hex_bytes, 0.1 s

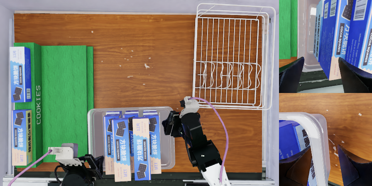R 124 878 -131, -35 84 41, 92 38 -1, 48. L -161 741 -234, 21 80 56, 94 -32 11, 66. Camera 971, 0 100 -2, 100 0 0

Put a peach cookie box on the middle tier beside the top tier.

7FB8038057F07FF80370386387678A88B7C38523B2
